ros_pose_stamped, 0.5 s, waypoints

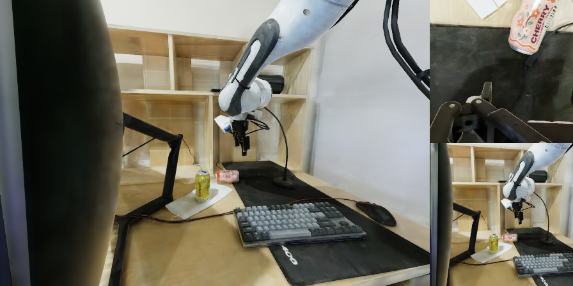R 755 150 193, 30 -16 -94, 95 4 30, 88. Camera 128 381 338, 97 -16 -16, -16 -99 0
pose: {position: {x: 0.7551, y: 0.1501, z: 0.1935}, orientation: {x: 0.690, y: 0.702, z: 0.050, w: 0.166}}
gripper: {position: 0.0880}

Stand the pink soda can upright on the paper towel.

pose: {position: {x: 0.7963, y: 0.2359, z: 0.1175}, orientation: {x: 0.791, y: 0.562, z: 0.118, w: 0.212}}
